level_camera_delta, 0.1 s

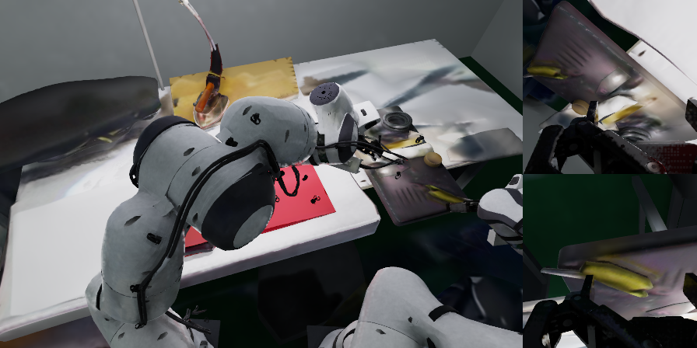R 641 904 521, -18 85 49, -98 -10 -18, 88. L 304 762 617, 48 86 18, -76 30 57, 88. Camera 957, 0 81 58, 100 0 0

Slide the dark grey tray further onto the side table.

R468516459500491490500 L494496495500500500500
